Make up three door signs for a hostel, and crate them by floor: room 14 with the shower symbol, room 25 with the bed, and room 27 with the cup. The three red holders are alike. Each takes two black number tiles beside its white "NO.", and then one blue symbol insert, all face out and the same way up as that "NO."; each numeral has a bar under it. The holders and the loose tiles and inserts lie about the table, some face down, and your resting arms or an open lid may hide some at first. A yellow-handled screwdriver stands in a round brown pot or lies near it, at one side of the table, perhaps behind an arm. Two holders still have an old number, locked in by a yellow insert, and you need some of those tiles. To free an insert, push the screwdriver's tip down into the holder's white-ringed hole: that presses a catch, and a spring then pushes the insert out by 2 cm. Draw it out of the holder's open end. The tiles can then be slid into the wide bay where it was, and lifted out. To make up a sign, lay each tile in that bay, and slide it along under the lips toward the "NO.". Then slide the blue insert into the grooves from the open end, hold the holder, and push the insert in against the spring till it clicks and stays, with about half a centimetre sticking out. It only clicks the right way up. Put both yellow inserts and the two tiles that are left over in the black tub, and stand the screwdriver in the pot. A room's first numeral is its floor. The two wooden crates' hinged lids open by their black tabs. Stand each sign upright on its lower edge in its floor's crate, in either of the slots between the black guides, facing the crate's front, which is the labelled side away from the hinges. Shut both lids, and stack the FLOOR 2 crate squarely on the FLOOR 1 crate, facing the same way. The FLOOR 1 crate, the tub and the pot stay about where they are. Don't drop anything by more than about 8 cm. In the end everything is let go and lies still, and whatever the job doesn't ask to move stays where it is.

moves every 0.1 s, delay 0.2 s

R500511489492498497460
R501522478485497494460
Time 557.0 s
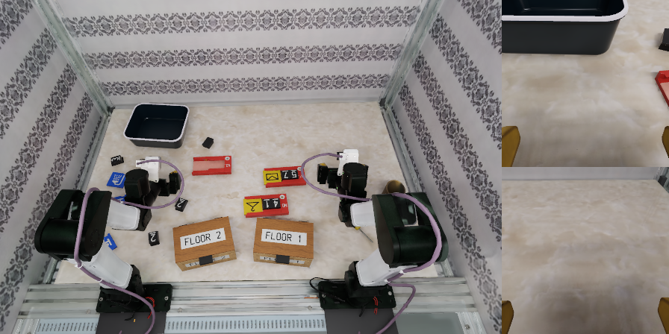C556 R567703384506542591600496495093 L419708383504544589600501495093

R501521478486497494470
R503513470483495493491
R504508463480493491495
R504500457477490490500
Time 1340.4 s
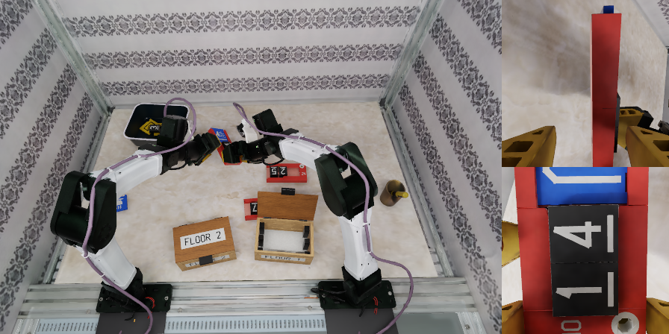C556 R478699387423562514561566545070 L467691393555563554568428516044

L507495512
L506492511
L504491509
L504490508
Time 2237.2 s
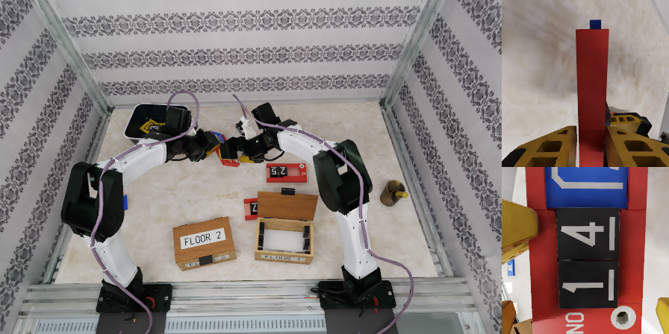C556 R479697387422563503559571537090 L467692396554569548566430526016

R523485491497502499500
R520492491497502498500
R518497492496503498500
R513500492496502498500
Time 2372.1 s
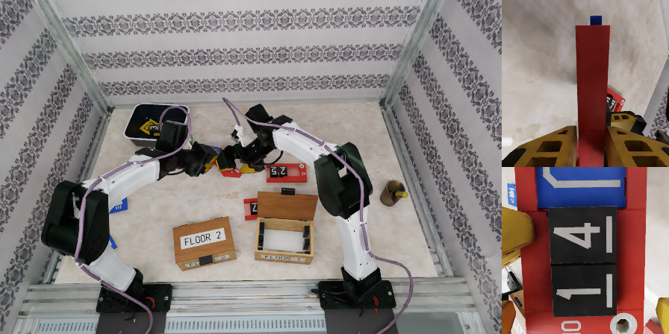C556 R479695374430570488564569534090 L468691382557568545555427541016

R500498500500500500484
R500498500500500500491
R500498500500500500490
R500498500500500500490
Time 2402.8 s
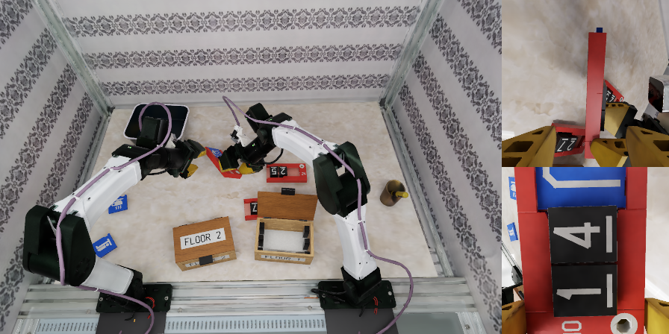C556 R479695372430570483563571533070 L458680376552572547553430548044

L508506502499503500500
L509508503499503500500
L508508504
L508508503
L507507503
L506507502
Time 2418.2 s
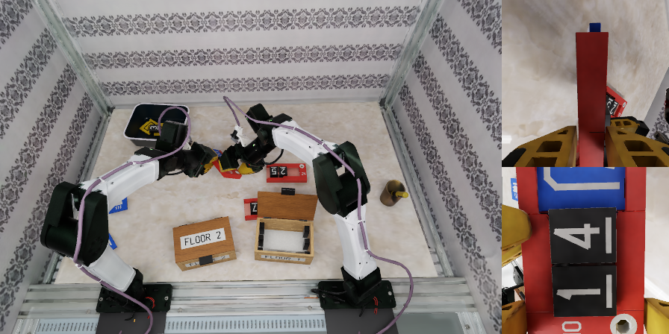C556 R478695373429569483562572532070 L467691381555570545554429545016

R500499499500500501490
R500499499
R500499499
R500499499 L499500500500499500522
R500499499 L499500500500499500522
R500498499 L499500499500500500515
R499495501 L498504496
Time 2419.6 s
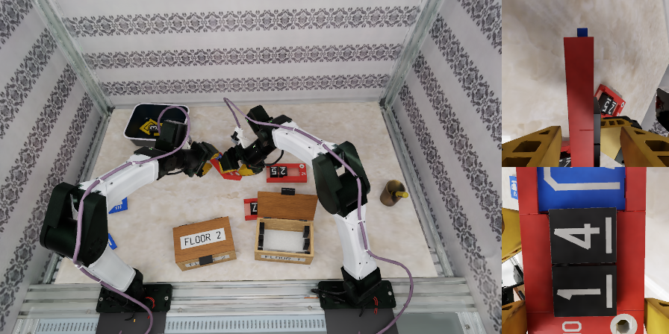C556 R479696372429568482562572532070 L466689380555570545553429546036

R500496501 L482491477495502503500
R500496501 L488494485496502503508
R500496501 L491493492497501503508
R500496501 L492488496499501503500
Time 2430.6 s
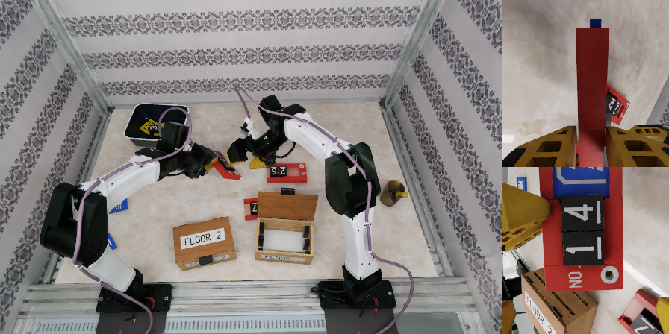C556 R486687374429569485562571534091 L467692380553572545555430546016

R483519499497499501500
R486521499496499501500
R490522500495499500500
R492524499495499499500
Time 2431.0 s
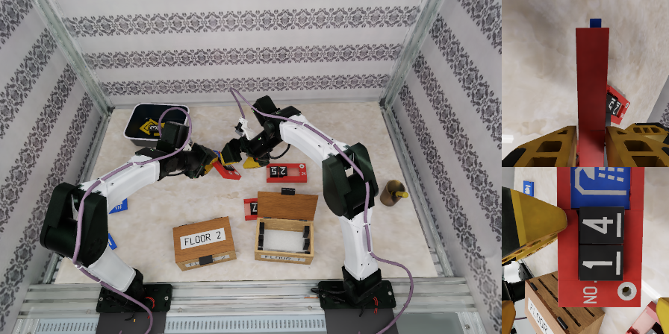C556 R481687373428567486560572536091 L467692380553572545555430546016

R492526498494499499500
R491528497494499499500
R491530496494499498500
R492529497494499498500
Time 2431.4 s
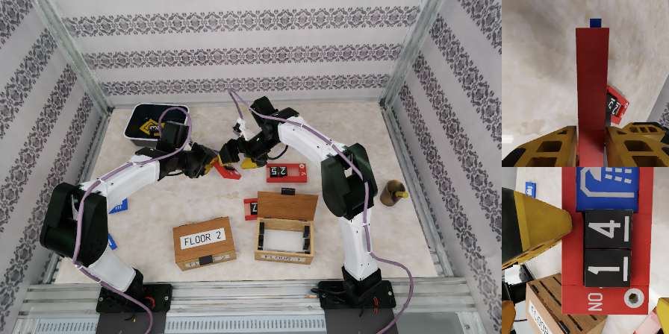C556 R480688373427567486559572536091 L467691380553571545555430546016

R494527499494499498500
R496525501494499498500
R497525501494500498500
R497523501495499498500
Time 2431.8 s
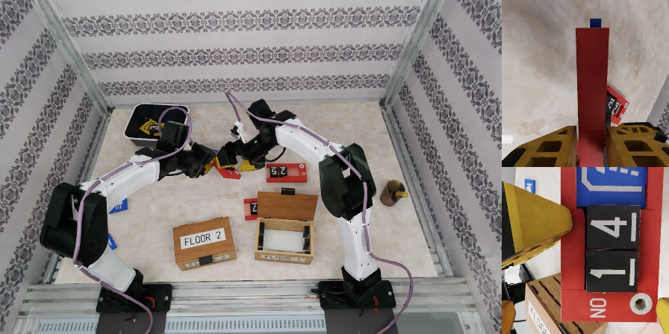C556 R479689372427567485559572536091 L467691380554571545554430546016

R497522501495499499500
R497519500496499499500
R497511500
R498501500
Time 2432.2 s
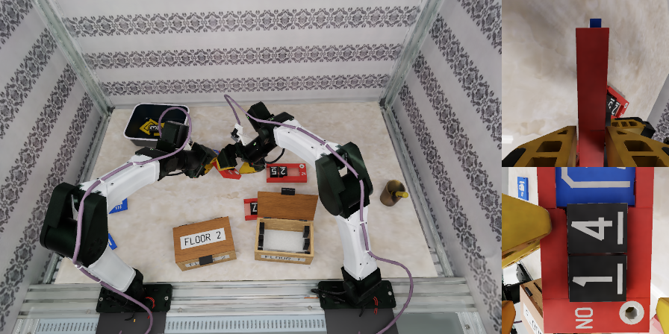C556 R479694372429568483561572533091 L467691380554571545554430546016

R498496500
R498496499
R498497499
R499497499
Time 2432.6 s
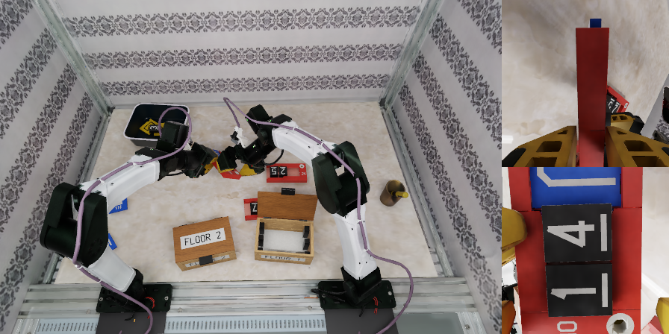C556 R478696372429568482561572532091 L467691380554571545554430546016

R499497500
R500498500
hold
hold
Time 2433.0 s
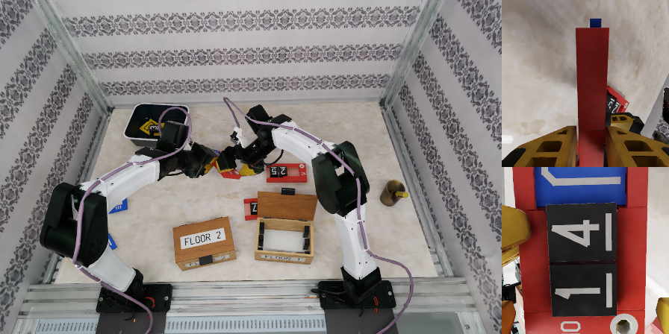C556 R478696372429568481560573532091 L467691380554571545554430546016

hold
R500498501500500500469
R500498501500500500469
R500499501500500500484
R500499500500500500490
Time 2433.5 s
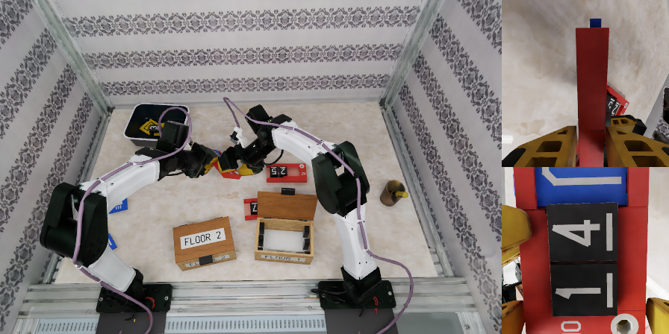C556 R478696372429567481560573532073 L467691380554571545554430546016

R500499501500500500490
R500499501500500500490
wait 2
L499501499499500500522
L499501499499500500522
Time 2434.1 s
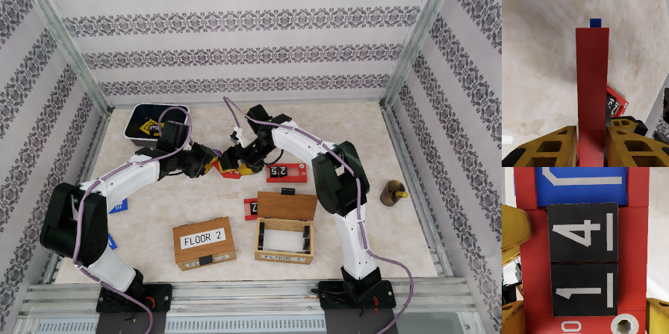C556 R478695372429568481560573533070 L467691381554571545554430546016

L499502498499500500515
L498505496
L498507496497500502500
L497507496497500502500
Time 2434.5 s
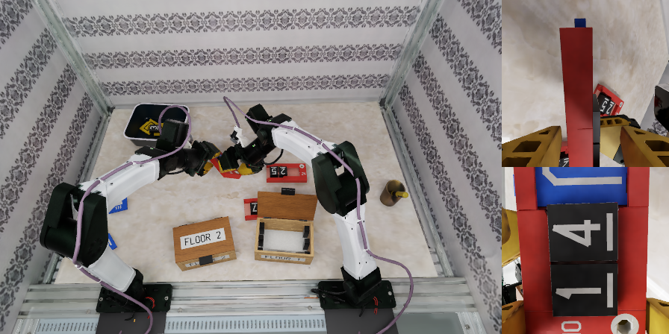C556 R478695372429568481560573533070 L468690381555570546554428544036

L491504489495500503500
L484502481493500503500
L478492475493501504500
L473481474495500503500
L474479474496500503500
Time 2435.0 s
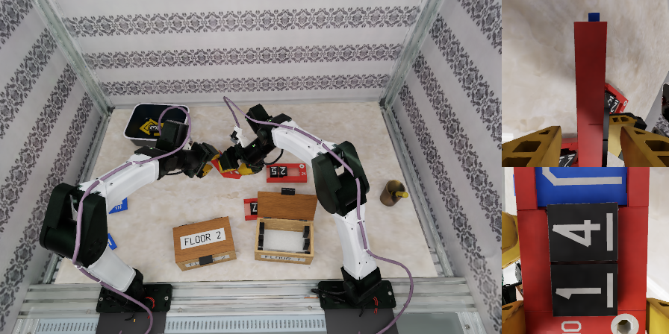C556 R478695372429568481560573533070 L466690379554572544555431547036

L483487480496501502500
L489490489497500502508
L492490496498500502508
L492486500500499502500
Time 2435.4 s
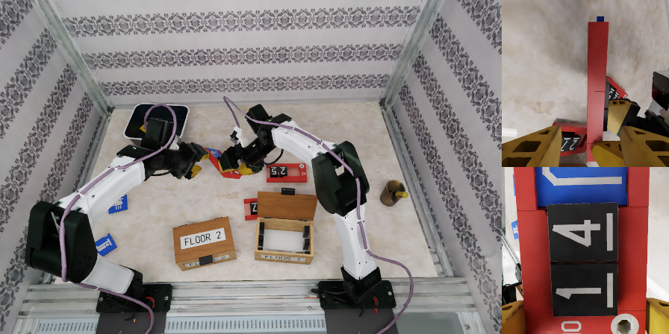C556 R478695372429568481560573533070 L460684374553573543555432548040

L492486502
L495494501
L498500499
L501505499
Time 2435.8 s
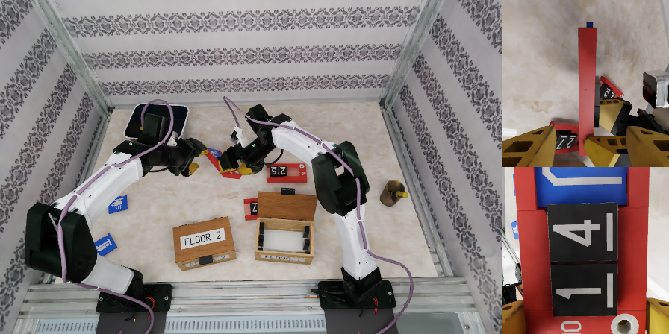C556 R478695372429568481560573533070 L459680376552573545555431547044

L503507500
L503509502
L503509502
L503509502
L502507503
L501506503
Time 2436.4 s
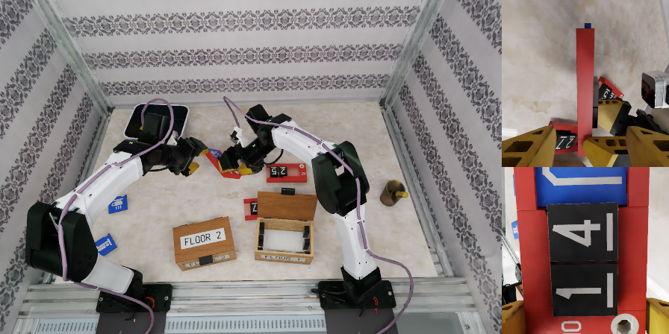C556 R478695372429568481560573533070 L460680376552573544555432548044

L500506503
L500506503
L500505503
L500503502
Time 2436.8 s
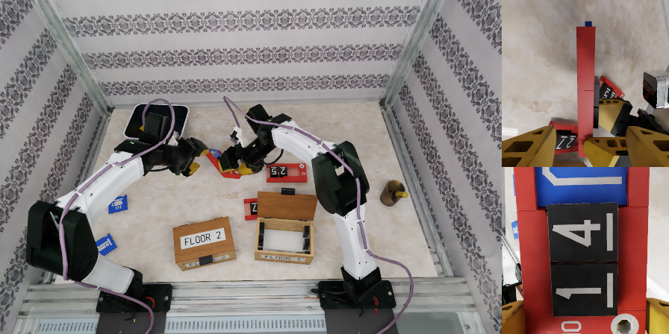C556 R478695372429568481560573533070 L460681376552573543555432548044

L499501501
hold
hold
hold
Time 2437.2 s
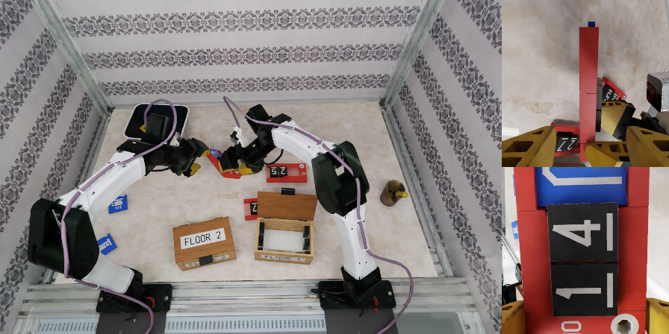C556 R478695372429568481560573533070 L460682376551574543556433549044

hold
L505502506504500498500
L511504513507499496500
L514511512505500496500
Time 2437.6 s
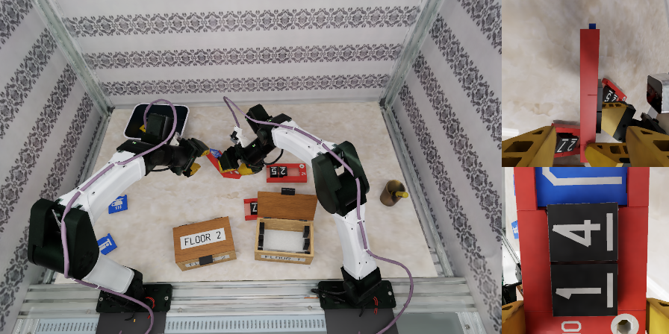C556 R478695372429568481560573533070 L460682376551574544556432548044

L512521507
L508525502
L506523500
L504518498
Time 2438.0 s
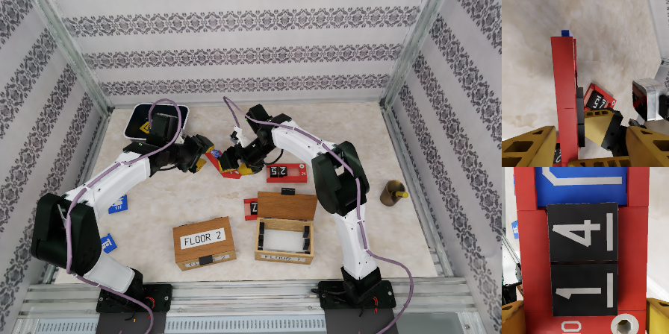C556 R478695372429567481560573533070 L464683381554569548553428544044

L503517498
L502518497497500501500
L502520496496500501500
L502522496495501502500
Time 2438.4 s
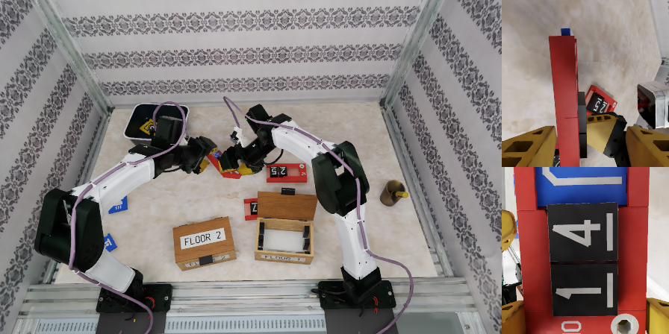C556 R478695372429567481560573533070 L466685382554568549553427544044

L502520495496501502500
L500517495496501501500
L500513495
L499511495
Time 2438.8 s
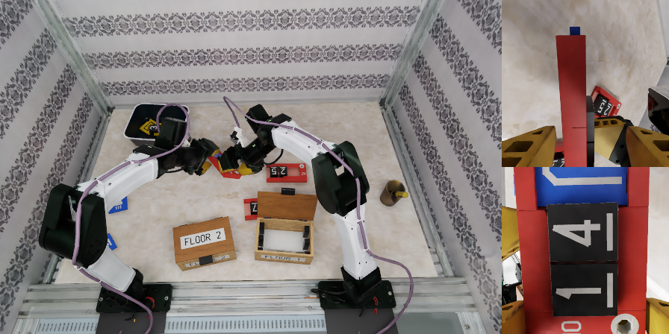C556 R478695372429567481560573533070 L467688382554570547553428545044

L499511495
L499511495
L499511495
L498511495
L498509495
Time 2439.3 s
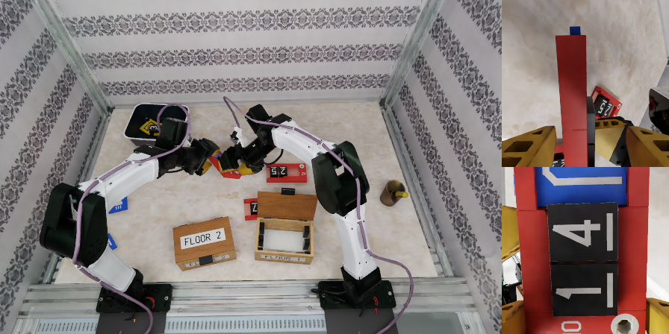C556 R478695372429567481560573533070 L467689382554570547553429545044

L499505497
hold
hold
hold
